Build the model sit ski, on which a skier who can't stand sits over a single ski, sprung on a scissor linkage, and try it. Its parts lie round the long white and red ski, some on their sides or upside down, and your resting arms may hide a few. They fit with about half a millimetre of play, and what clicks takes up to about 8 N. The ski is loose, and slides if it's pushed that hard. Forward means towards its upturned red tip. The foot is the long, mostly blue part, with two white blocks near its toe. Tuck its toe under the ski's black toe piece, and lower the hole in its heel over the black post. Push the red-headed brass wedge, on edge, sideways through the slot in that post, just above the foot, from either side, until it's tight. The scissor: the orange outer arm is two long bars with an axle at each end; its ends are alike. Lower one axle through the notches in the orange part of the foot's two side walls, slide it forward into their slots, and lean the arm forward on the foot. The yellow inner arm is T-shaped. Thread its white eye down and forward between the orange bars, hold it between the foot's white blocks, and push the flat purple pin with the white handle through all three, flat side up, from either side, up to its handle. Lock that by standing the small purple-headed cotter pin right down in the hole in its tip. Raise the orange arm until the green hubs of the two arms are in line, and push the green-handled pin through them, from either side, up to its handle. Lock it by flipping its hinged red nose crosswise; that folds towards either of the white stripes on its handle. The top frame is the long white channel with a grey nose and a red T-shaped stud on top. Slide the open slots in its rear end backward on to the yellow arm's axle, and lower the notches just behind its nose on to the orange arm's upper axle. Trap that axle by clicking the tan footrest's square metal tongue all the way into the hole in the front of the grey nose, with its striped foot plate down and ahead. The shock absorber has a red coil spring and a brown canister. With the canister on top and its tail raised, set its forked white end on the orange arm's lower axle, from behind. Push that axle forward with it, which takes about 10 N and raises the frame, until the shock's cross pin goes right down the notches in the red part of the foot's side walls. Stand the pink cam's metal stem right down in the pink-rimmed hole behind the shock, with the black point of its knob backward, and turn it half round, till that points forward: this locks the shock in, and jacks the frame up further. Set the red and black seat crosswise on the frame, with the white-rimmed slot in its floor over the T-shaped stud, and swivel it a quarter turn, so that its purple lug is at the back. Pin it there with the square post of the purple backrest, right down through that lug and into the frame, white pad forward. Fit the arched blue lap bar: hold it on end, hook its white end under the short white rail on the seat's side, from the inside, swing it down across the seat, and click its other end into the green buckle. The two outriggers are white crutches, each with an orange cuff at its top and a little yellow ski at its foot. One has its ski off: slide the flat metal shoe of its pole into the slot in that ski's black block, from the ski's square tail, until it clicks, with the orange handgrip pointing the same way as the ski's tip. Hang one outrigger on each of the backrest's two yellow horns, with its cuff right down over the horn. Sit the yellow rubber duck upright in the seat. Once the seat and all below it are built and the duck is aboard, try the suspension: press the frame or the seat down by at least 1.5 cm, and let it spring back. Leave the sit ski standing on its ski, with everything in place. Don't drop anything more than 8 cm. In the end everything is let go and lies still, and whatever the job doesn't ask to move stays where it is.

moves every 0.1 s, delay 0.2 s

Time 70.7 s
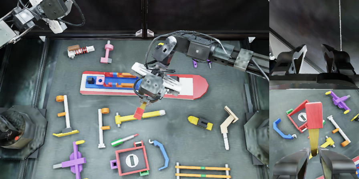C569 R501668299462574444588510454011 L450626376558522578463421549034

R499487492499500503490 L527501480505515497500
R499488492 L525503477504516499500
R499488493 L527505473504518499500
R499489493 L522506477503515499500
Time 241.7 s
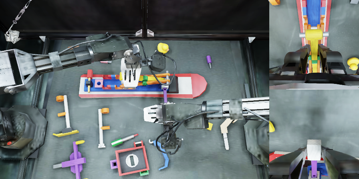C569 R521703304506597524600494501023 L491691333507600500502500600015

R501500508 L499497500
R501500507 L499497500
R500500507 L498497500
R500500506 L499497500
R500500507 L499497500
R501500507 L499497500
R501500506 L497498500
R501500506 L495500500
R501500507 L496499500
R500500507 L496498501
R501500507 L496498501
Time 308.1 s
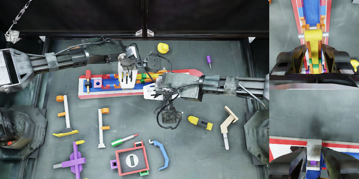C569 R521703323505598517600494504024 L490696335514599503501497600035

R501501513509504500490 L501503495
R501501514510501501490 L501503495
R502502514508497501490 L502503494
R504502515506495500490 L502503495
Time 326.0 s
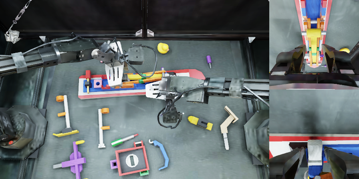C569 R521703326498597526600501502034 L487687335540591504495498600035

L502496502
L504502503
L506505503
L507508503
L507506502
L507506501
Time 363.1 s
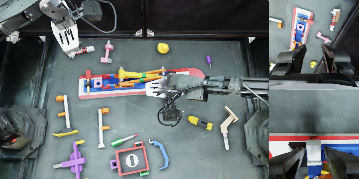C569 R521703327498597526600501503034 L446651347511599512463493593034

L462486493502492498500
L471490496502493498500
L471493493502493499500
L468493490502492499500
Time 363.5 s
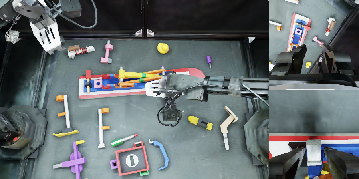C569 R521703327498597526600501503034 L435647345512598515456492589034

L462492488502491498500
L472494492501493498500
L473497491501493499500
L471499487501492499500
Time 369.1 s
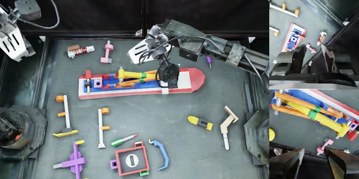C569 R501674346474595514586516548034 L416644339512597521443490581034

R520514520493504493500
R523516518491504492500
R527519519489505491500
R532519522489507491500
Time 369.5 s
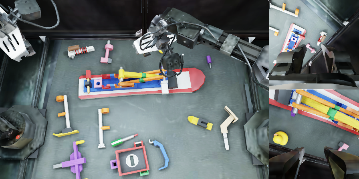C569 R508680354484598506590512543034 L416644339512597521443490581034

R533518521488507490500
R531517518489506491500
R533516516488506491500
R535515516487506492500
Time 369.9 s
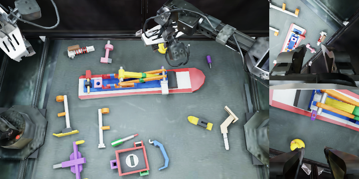C569 R519686361495600494594507534034 L416644339512597521443490581034

R533514514487506492500
R535513514486506493500
R536512512485506493500
R534510511487505494500
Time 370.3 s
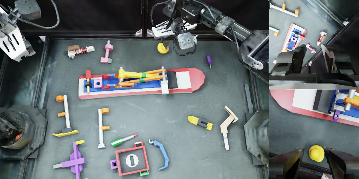C569 R531691366503598478596503527034 L416644339512597521443490581034

R535509510486506494500
R537508509484506495500
R533507507486505495500
R535506507485506496500
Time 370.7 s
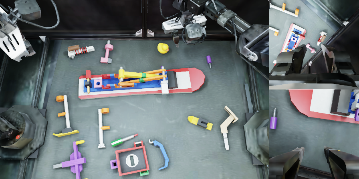C569 R543695369508592462598500520034 L416644339512597521443490581034

R536505506484506496500
R532504504485505497500
R534503504485505498500
R532503502486504499500
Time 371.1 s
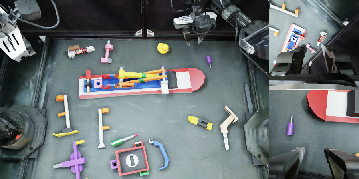C569 R555697372509583446599498514034 L416644339512597521443490581034

R530502502487504499500
R522501501490503499500
R514505496493502499500
R509507492495501500500
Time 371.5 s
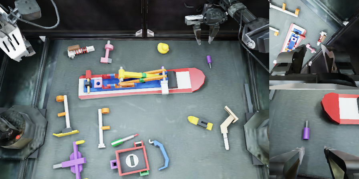C569 R565698373507574434600499509034 L416644339512597521443490581034

R508509490496501500500
R508506492497501500500
R506502494
R505498495
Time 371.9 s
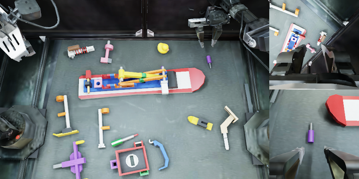C569 R567702370507571430600499508034 L416644339512597521443490581034

R503498494
R503498494
R503499493
R502497495
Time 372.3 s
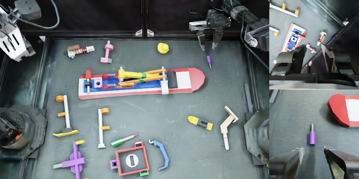C569 R568704369506571429600499508034 L416644339512597521443490581034

R501495497
R501493498
R501493498
R501493498
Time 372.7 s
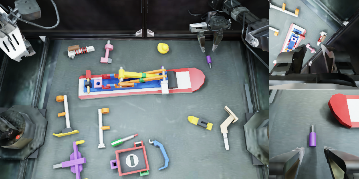C569 R568705368506571429600499508034 L416644339512597521443490581034

R501493499
R501494499
R501494498
R501494498
R501493499
R500493499
R501493499
R501493499
R501499493
R502503488
R502505486
R501504488
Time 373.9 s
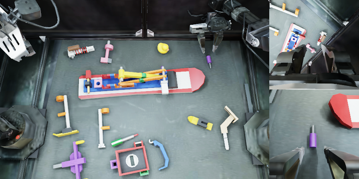C569 R569706366506571429600499507034 L416644339512597521443490581034

R500503490
R499501490
R499500491
R499500491
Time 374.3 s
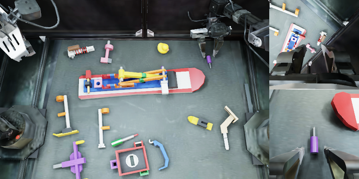C569 R569710363506571429600499507034 L416644339512597521443490581034

R499500491
R500500491
R499498493
R498498495
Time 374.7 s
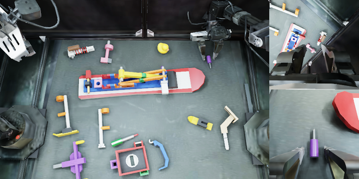C569 R569711361505571430600499507034 L416644339512597521443490581034

R499498496
R498498495
R499498495
R499498495
R498497495
R499497496
R499498495
R499497496
R499498495
R499498495
R499497496
R499497496
R499498495
R498498495
R499498496
R499498496
R499498495
R499497496
R499497496
R499497496
R499498495
R499498495
R498498495
R499498496
R499497496
R499497496
R499497496
R499497496
R499498495
R498497495
R499497496
R499498496499499500467
R499497496499499500467
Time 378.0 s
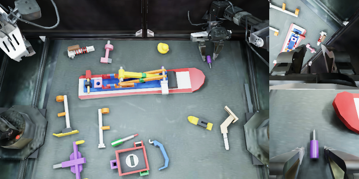C569 R569711361505571430600499506034 L416644339512597521443490581034

R499498496499500500481
R499498495498499499488
R499497496499499500488
R499497496499499500488
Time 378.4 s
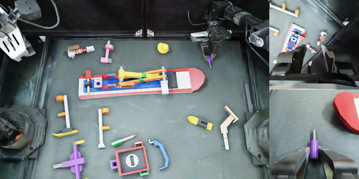C569 R569711361506571430600499507014 L416644339512597521443490581034

R499498496
R499498496
R499498496
R499498496
R499498496
R500498496
R499497496
R499498496
R499498496
R499498496
R499498496
R499498496
R499497497
R499498496
R500498497
R500497497
R500496497
R499486497
R499477498
R496464498501506496490
R492455499503512492490
R489463498504516489490
R488475498504516488490
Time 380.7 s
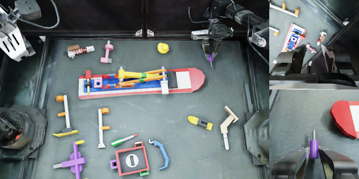C569 R569702360505570429600493500014 L416644339512597521443490581034

R487485498503516488490
R487489498503517489490
R488491498503517489490
R487492498503518489490
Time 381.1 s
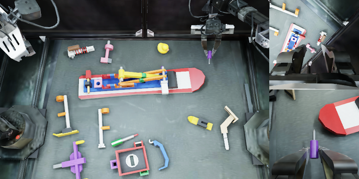C569 R565698359502572430595477479014 L416644339512597521443490581034

R488494497503518489490
R488494496502518489490
R488494496502518489490
R487495496501518489490
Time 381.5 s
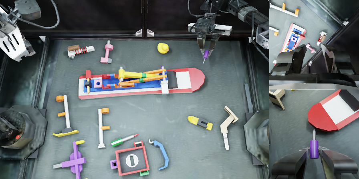C569 R562697360497574433583464457014 L416644339512597521443490581034

R487494495501518490490
R488495495500518490490
R487494495500518490490
R487494495500518490490
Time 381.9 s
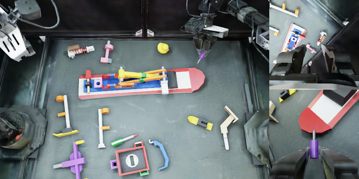C569 R558697359493575434564453439014 L416644339512597521443490581034

R487494495500518490490
R487493495500517490490
R487494495499518490490
R487494495499518490490
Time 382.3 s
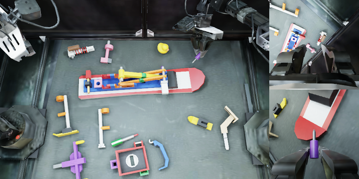C569 R555696359489576436540445427014 L416644339512597521443490581034

R487493495499518490490
R487493495498518491490
R487493495498519491490
R487493495498519491490
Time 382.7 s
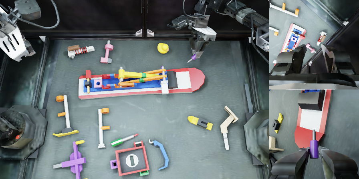C569 R551696358485576437514439422014 L416644339512597521443490581034

R487493495498517492490
R488493496498515493490
R490493496499512495490
R490493496499512494490
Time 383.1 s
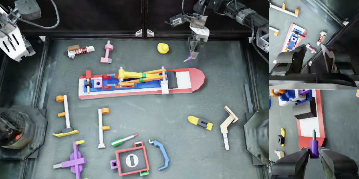C569 R548695357481576438488436424014 L416644339512597521443490581034

R489493496498513494490
R490493496498512495490
R493494496499507498490
R496494497
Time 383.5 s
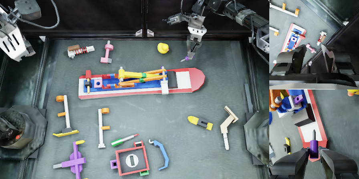C569 R545695357478577440471436429014 L416644339512597521443490581034

R497494498
R497495498
R497495498
R497495498
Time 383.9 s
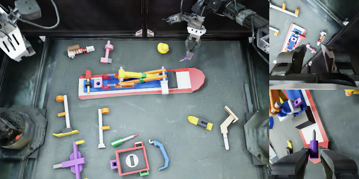C569 R545695356477577440468436430014 L416644339512597521443490581034

R497495498
R497495498
R499496498
R498496498
R498496498
R498497499
R499497499
R499497499
R498496499
R499497499
R499497499
R498497499
R494495498499507497490
R491495497497514493490
R488494497496518491490
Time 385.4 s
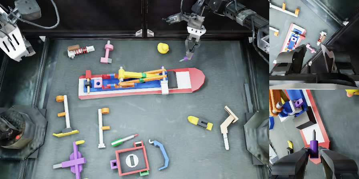C569 R544694356477577440466436431014 L416644339512597521443490581034

R488494496496519491490
R488494496496519491490
R488493497495519492490
R487493497495518492490
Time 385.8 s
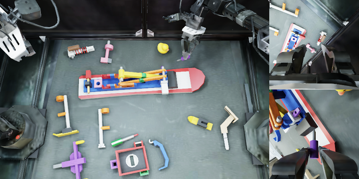C569 R541693355473576442442438446014 L416644339512597521443490581034

R488494497495518491490
R487493496495518491490
R487493496494519491490
R488493497494519492490
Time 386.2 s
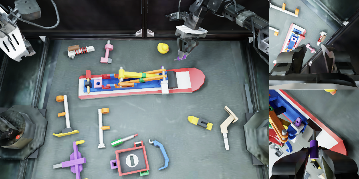C569 R537692355468576443424444467014 L416644339512597521443490581034

R489493497494519492490
R489493497494519492490
R488493497493519492490
R488493497493519492490
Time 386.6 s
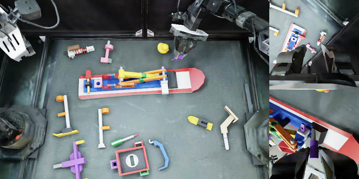C569 R534691354464575445413452492014 L416644339512597521443490581034

R488493497493518492490
R488492497493518492490
R489493497493517492490
R489493497492517493490
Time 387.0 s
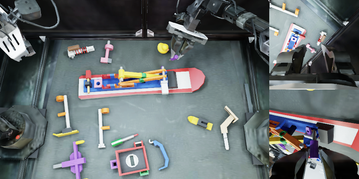C569 R530689353459574447409463518014 L416644339512597521443490581034

R490494498492517493490
R490493498492517493490
R490493498492517493490
R490493497492517493490
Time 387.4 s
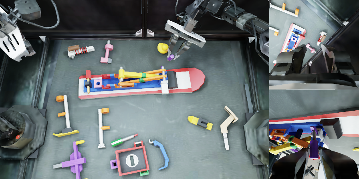C569 R527688352455573448412475541014 L416644339512597521443490581034

R489493497491517493490
R489494496491518492490
R490494497490518492490
R491497495493514495490
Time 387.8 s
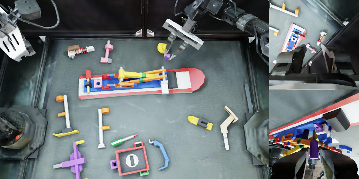C569 R523686352451572450422490562014 L416644339512597521443490581034

R494500494495509497490
R496503493496506498490
R498504494498504498490
R498503494
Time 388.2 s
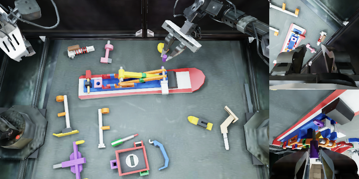C569 R521687350448570451431500573014 L416644339512597521443490581034

R499502495
R499502495
R500501497
hold
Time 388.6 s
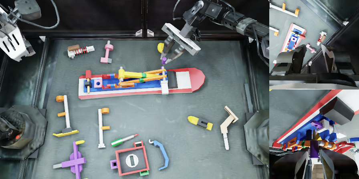C569 R521688349448571452433501574014 L416644339512597521443490581034

R499498498
R499498499
R499498499
R499498499
R499498499
R499498499
R499498499
R499499499
R499498499
R499498499
R499498499
R499498499
R499499498
R500501498
R500502497
R500502496
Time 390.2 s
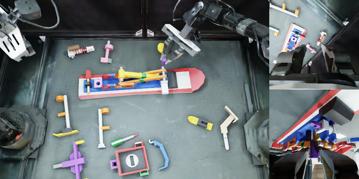C569 R521689348448571452433501574014 L416644339512597521443490581034

R499502497
R499503498
R499503499
R500504499
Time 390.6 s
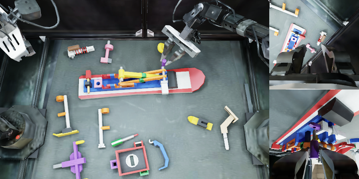C569 R521690348448571452433501574014 L416644339512597521443490581034

R500503499
R501503499
R500503499
R500503498
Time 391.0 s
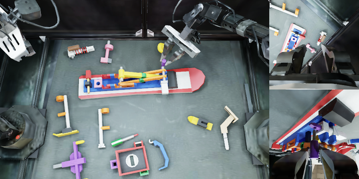C569 R521690348448571452433501574014 L416644339512597521443490581034

R500503499
R501503499
R501503499
R500503499
R500502499
R500502499
R500503499
R500502499
R500502499
R500502499
R500503498499500500490
R500503497
R500503497
R500502498
R500502498
R500502498
hold
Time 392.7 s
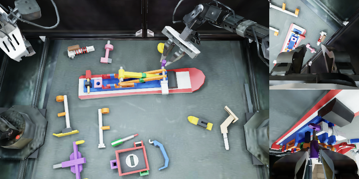C569 R521690347448570452433501574014 L416644339512597521443490581034

R500501498
R500502499
R499502500
R499503499
R499505499
R499506500
R500507499
R500508499
R500509499
R500510499
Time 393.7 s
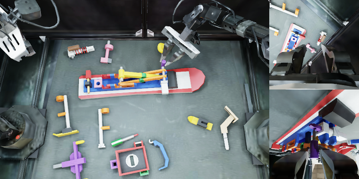C569 R521691347447571453433500574014 L416644339512597521443490581034

R501512499
R501512499
R501511498
R502511498
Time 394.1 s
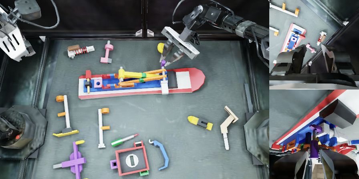C569 R520691347447570453433499574014 L416644339512597521443490581034

R501511499
R501508500
R501508500
R501507500
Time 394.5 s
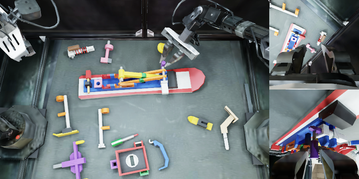C569 R521692347447570452433500574014 L416644339512597521443490581034

R501507500
R501508499
R501507500
R502508499
R501508500
R501507500
R501507500
R501507500
R501507500
R501504500
R501502500
R500499500
R500497501
R499494501
R499492502499500501490
R500492503
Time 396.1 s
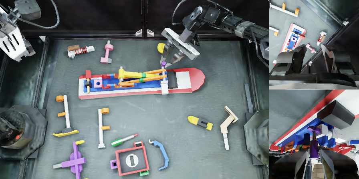C569 R521692347448570451433502574014 L416644339512597521443490581034

R501494503
R501496504
R501498504
R501499504
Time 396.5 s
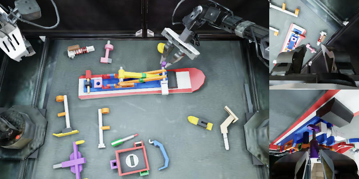C569 R521691346448570450433502574014 L416644339512597521443490581034

R500498504
R500498505
R501499504
R501498504
R501499504
R501498504
R501498504
R500498504
R500498504
R501498504
R501498504
R500499504
R500500504502500500490
R501502504
R501503503
R501503502
R501504502
R501505502
R501506502
